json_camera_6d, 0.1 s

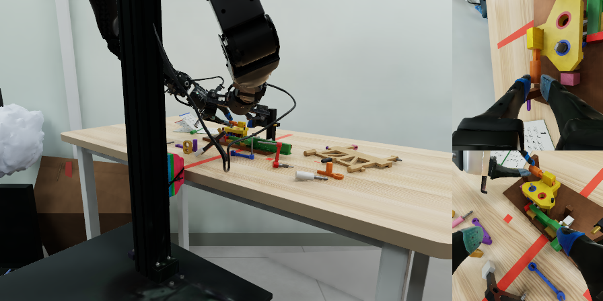R 15 -83 889, -20 31 93, 97 20 14, 94. L 9 -96 1045, 78 58 23, -51 81 -29, 13. Camera 230, 0 -97 -25
{"right": {"position": [0.015, -0.083, 0.889], "rotation": [0.140, -0.931, 0.339, 0.971, 0.196, 0.139], "gripper": 0.094}, "left": {"position": [0.009, -0.096, 1.045], "rotation": [0.352, -0.108, -0.930, -0.511, 0.810, -0.287], "gripper": 0.013}}

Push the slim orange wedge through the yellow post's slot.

{"right": {"position": [0.015, -0.083, 0.889], "rotation": [0.140, -0.931, 0.338, 0.971, 0.197, 0.139], "gripper": 0.094}, "left": {"position": [0.016, -0.093, 1.035], "rotation": [0.348, -0.120, -0.930, -0.505, 0.812, -0.293], "gripper": 0.000}}
